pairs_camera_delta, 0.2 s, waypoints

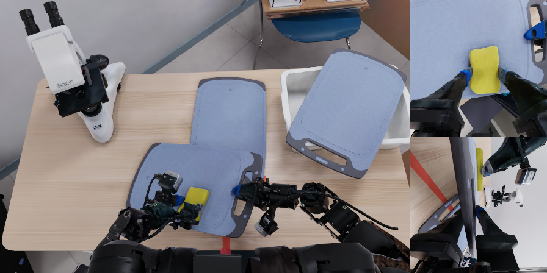R 78 145 865, -87 1 50, -44 -50 -75, 7. L -37 175 877, 58 -6 81, 80 22 -55, 51. Camera 994, -6 -40 -91

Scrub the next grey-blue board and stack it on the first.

R: position x=-1 y=-1 z=-2 rotation rx=+0.3 ry=-0.5 rz=+0.0 grip=-7 | L: position x=+34 y=+9 z=-20 rotation rx=+0.7 ry=+2.9 rz=+3.6 grip=-41
